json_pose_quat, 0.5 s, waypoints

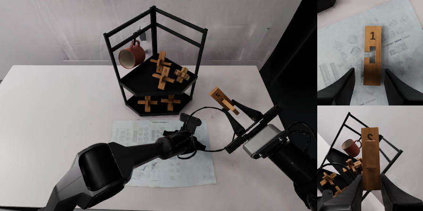R 267 -176 335, 82 57 2, 45 -66 60, 24. L 318 -93 25, 45 -15 -88, -37 -93 -3, 40. Camera 10 2 715, 57 2 -82, 2 -100 -1
{"right": {"position": [0.267, -0.176, 0.335], "rotation": [0.010, 0.567, 0.409, 0.714], "gripper": 0.024}, "left": {"position": [0.318, -0.093, 0.025], "rotation": [0.033, 0.951, -0.187, 0.243], "gripper": 0.040}}

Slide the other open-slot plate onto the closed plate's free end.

{"right": {"rotation": [0.011, 0.568, 0.409, 0.714], "gripper": 0.012}, "left": {"position": [0.316, -0.094, 0.017], "rotation": [0.038, 0.950, -0.194, 0.242]}}
